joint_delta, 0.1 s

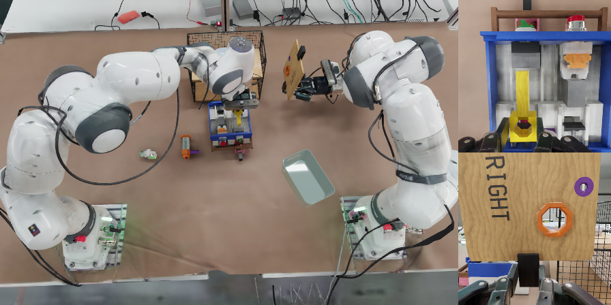R joints 39 48 -41 -120 107 65 -156, 500 -237 137, -3 100 0, 100 3 0, 27. L joints -53 37 0 -89 -1 128 124, 427 -34 112, 0 0 -100, -6 100 0, 32. Camera -185 17 1055, 40 -1 -91, -4 -100 -1

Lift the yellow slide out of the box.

R500500500500500500500473 L511423507448494473521468
